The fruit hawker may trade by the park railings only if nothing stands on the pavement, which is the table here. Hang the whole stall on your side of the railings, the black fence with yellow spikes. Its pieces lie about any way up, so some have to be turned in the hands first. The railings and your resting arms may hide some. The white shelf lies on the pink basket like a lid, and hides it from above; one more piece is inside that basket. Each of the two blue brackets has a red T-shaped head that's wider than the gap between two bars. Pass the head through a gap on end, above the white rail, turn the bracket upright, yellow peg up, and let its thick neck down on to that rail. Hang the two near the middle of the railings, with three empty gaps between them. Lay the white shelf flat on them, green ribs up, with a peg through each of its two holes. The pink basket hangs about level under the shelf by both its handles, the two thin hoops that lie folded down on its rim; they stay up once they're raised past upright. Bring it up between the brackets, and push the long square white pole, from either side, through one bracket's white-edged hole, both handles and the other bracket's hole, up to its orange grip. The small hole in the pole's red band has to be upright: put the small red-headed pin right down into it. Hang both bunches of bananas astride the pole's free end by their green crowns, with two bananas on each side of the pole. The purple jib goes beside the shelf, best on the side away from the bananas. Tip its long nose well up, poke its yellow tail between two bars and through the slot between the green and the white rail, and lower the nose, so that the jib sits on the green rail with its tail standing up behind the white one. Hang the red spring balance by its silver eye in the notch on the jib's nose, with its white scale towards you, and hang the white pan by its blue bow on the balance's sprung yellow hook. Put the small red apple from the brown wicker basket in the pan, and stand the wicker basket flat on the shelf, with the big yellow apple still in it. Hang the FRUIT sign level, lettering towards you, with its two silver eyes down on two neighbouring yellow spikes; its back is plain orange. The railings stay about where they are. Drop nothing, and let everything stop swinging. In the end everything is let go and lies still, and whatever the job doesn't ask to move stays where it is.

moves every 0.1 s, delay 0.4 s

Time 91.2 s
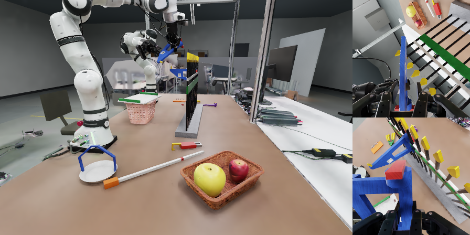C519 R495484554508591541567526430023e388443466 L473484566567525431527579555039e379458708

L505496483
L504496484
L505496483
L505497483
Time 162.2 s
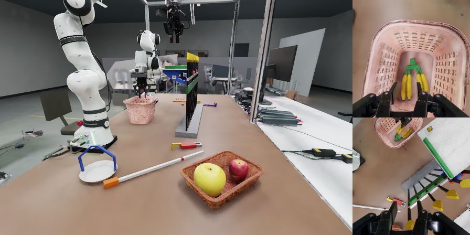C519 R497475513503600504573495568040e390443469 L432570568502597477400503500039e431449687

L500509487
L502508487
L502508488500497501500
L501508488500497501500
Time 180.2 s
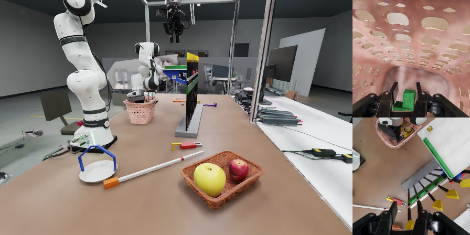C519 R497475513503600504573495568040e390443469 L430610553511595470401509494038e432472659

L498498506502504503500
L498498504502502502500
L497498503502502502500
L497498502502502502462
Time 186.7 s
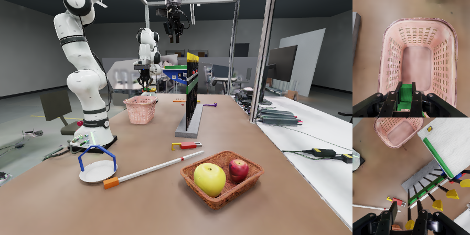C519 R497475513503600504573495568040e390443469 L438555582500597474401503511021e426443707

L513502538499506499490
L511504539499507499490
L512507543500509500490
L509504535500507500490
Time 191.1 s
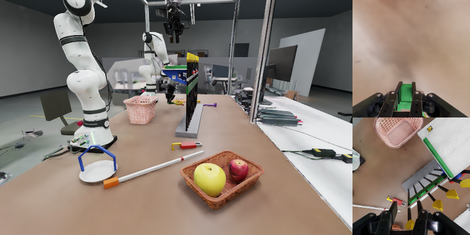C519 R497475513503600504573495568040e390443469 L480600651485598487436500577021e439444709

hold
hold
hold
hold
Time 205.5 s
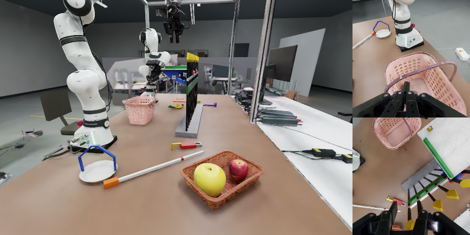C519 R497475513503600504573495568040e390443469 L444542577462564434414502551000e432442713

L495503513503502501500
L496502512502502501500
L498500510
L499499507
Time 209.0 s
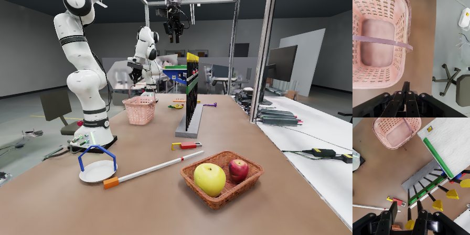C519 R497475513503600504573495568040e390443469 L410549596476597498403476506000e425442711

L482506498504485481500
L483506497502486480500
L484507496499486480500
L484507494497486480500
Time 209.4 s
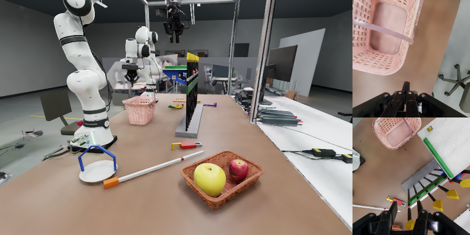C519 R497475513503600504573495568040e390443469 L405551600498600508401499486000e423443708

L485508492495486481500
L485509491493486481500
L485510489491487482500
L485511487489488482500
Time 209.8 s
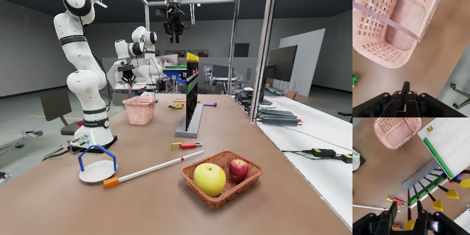C519 R497475513503600504573495568040e390443469 L403552601519598510407521470000e421444704

L485511485487489483500
L485512484486490484500
L484513481484490485500
L483514479483491486500
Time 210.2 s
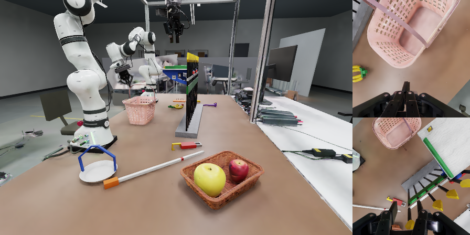C519 R497475513503600504573495568040e390443469 L401554600539592505419536454000e419445700

L482515476481492487500
L481516473481493489500
L479517470480494490500e487519464
L478518468479494491500e485521462
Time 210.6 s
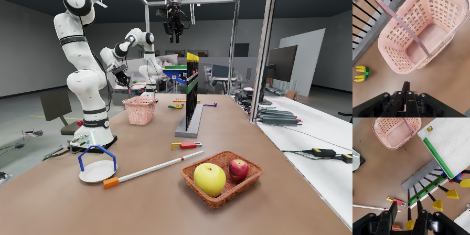C519 R497475513503600504573495568040e390443469 L400556596555583494432540438000e416447695

L475519464478495492500
L473521461477496493500
L470522458478497495500
L468523458480498496500
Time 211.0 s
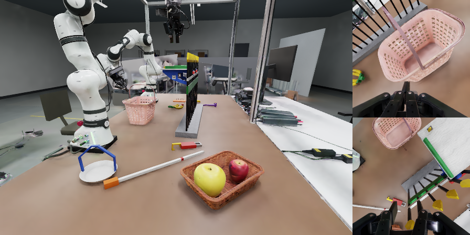C519 R497475513503600504573495568040e390443469 L397559589566572480442533425000e412451688

L471521463484498497500
L474519468488499498500
L476516472491499499500
L478514476493499499500
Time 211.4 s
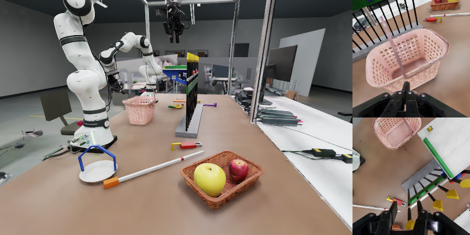C519 R497475513503600504573495568040e390443469 L391563579572561466446516417000e408456679

L481512480495500499500
L483512483496500499500
L485512486
L486511488498500499500
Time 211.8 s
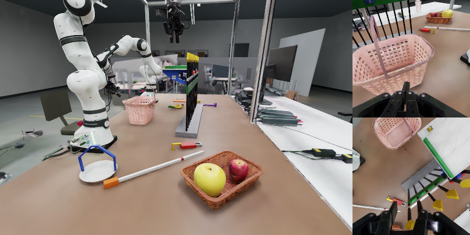C519 R497475513503600504573495568040e390443469 L386565571573555459448507415000e404462673

L486511489498500499500
L486511490
L487511491498501499500
L489511493
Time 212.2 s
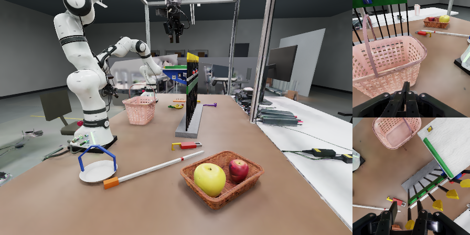C519 R497475513503600504573495568040e390443469 L383566566573552457448502414000e401465670

L491510495
L492510497
L493509498
L493509499
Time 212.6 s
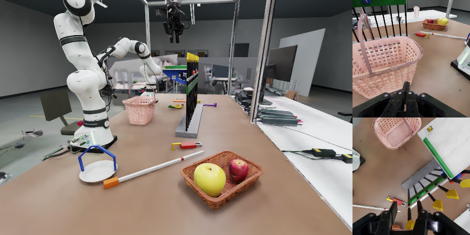C519 R497475513503600504573495568040e390443469 L382567564573551455448499414000e400467669

L493509499
L493508499
L495506499
L498503500
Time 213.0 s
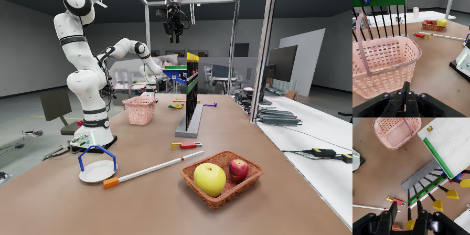C519 R497475513503600504573495568040e390443469 L381567563573550454448498414000e399468668

hold
hold
L501498501
L501499501
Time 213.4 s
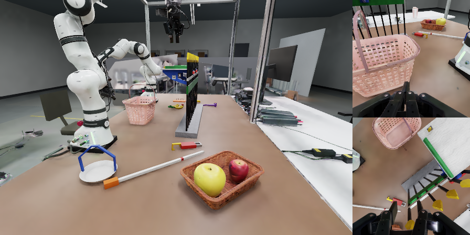C519 R497475513503600504573495568040e390443469 L379570563574550454448499415000e398470667

L501499502
L501500502
L501500502
L501500502
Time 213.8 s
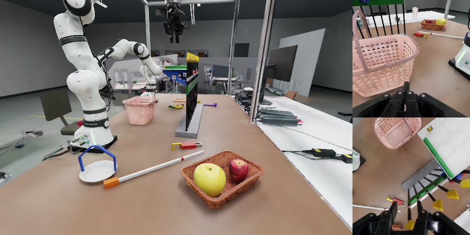C519 R497475513503600504573495568040e390443469 L379569563574550454448499415000e397470667

L501500502
L501500502
L510506496
L519511491501501500500
L526517485
L529523481501503501500
L528526479500504501500
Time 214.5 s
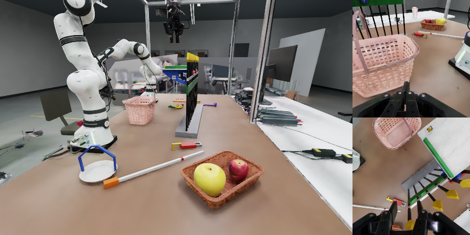C519 R497475513503600504573495568040e390443469 L380569563574550454448500415000e398470667

L527527478500505501500
L522524480499506500500
L517520483499505500500
L511516486499505500500
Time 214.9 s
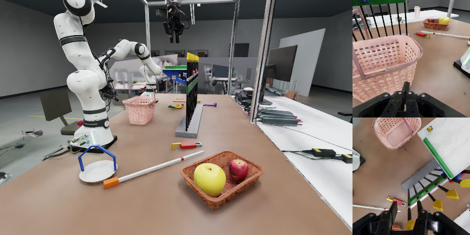C519 R497475513503600504573495568040e390443469 L389573559575550457449501414000e400471665

L507514488499504501500
L505512488498504501500
L506512488498504501500
L503510489498504501500
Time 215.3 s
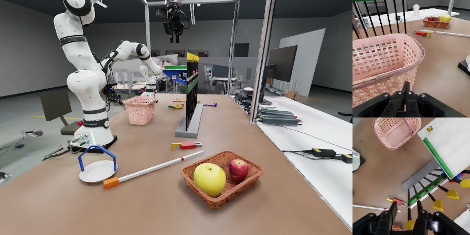C519 R497475513503600504573495568040e390443469 L396578555574550456448502415000e402473662

L500509491498504501500
L498508493498504501500
L497507493498504501500
L496502494498503501500
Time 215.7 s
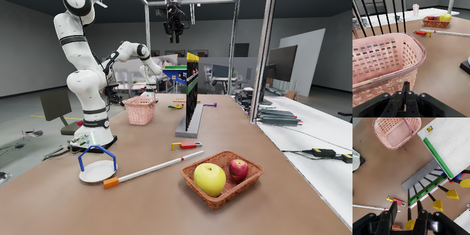C519 R497475513503600504573495568040e390443469 L399580553574550456448503415000e403474661

L497497494498503501500
L498493495498502501500
L498488496499502501500
L498484496499502501500
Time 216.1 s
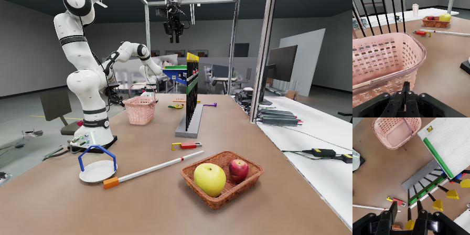C519 R497475513503600504573495568040e390443469 L399580553574550455447503415000e403474661

L498481497
L498480498
L499481499
L501483502
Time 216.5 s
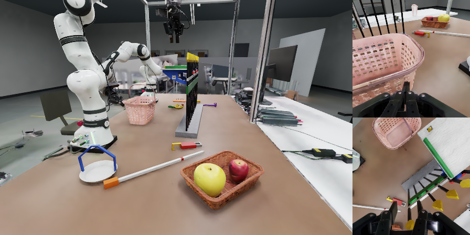C519 R497475513503600504573495568040e390443469 L399579552574550454446502416000e403473662

L503484505
L505484509
L507484512
L508484516
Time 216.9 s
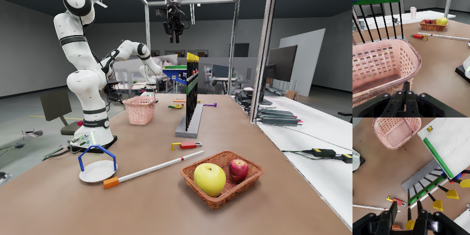C519 R497475513503600504573495568040e390443469 L398574551573549453446501416000e404472663

L508484519
L508484522
L508485524
L508486525
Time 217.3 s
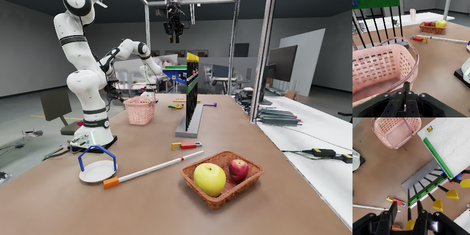C519 R497475513503600504573495568040e390443469 L399570550573549453445501416000e405469664

L508487526
L509487525
L509487524
L510487523
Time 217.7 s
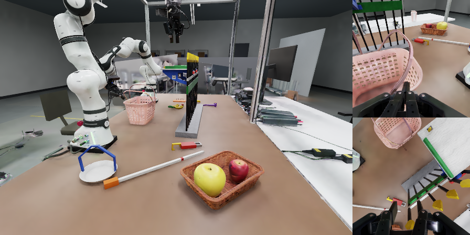C519 R497475513503600504573495568040e390443469 L401565553574548453446501416000e406466668

L510487522501501503500
L510488521501501503500
L510488521501501503500
L507492518
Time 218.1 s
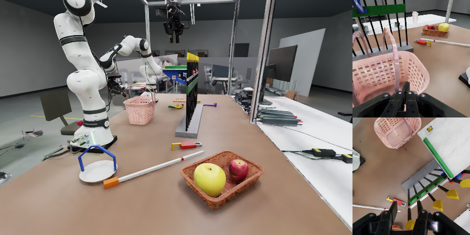C519 R497475513503600504573495568040e390443469 L404561558574548453446501416000e408461672

L503495515
L501498512
L500500510
L489494513
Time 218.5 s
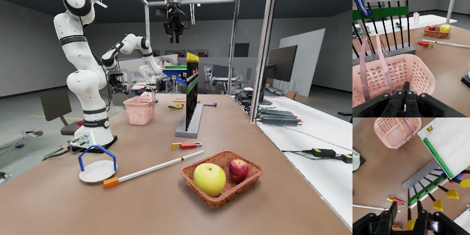C519 R497475513503600504573495568040e390443469 L406558561574549453446501416000e410458676

L479488516
L470480518
L467474518
L477478515
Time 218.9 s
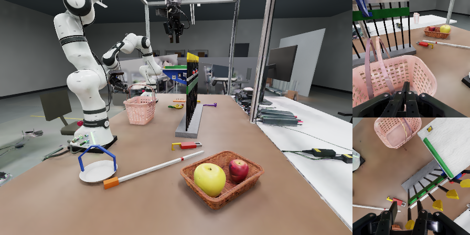C519 R497475513503600504573495568040e390443469 L406557562573549453445500416000e410456678

L487485510
L496492505
L501496503
L502497502
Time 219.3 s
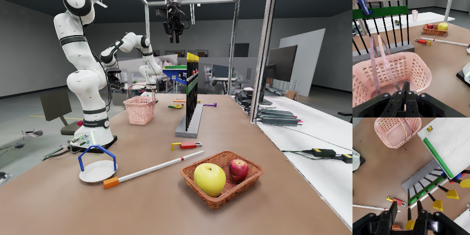C519 R497475513503600504573495568040e390443469 L398553566571551452444500417000e409455680

L501498501
L499498500
L498498500
L498498499
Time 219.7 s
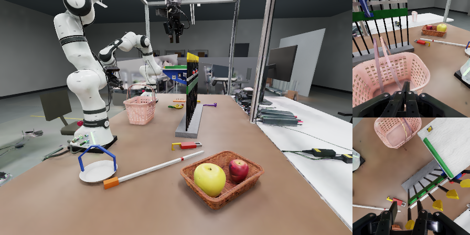C519 R497475513503600504573495568040e390443469 L396551568571551452444500417000e409454682

L498499499
hold
hold
hold
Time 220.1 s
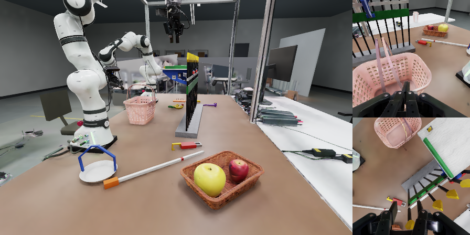C519 R497475513503600504573495568040e390443469 L396551568572551453445500416000e409454682

hold
R497509489500503500500
R493518477501506501500
R489527467501509501500
R486533462501511500500
R483536462501512498500
R481537462501512498500
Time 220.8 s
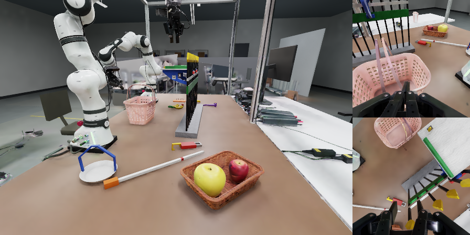C519 R497476512502600504573495568040e390443469 L396550568572551453445500417000e409454682

R480538462501513498500
R481538462501513498500
R482539463501514498500
R483540464501515498500
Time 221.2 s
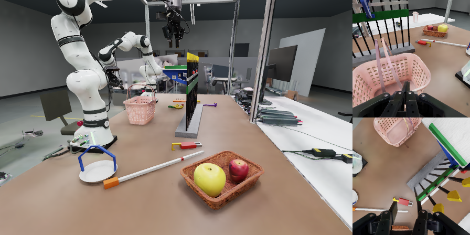C519 R496483502500600504580497560040e384443468 L396550568572551453445500417000e409454682

R483540465501516498500
R484540465500516497500
R484540465500516497500
R484540465500516498500
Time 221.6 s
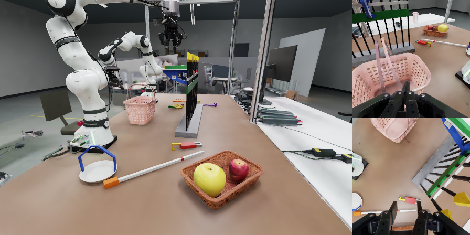C519 R492493490500600504586498551040e376444468 L396550568572551453445500417000e409454682

R484540465500517498500
R488530475500513498500
R489530475500513498500
R489532473499514498500
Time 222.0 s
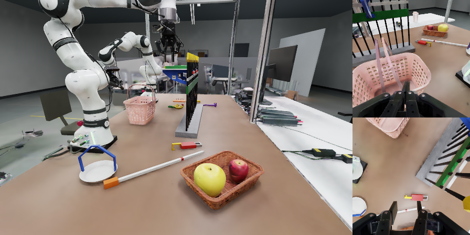C519 R489504478501600504593498537040e369446468 L396551568572551453445501417000e409454682

R488536469499516498500
R489529475499512498500
R489530474499513498500e484506501
R489532472498514498500
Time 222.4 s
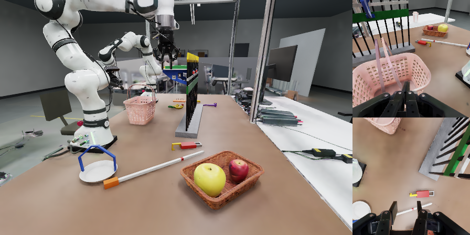C519 R487512470501600505596498526040e366447469 L396550568572551453445500417000e409454682

R488537467498516498500
R489530474498512498500
R489531472497513499500
R489532470497514499500
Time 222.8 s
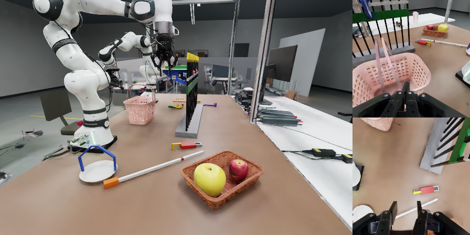C519 R486520463501600506599498515040e365447470 L396551568572551453445500417000e409454682

R488537466497516499500
R489529473497512499500
R489531473497513499500
R490533472496514499500
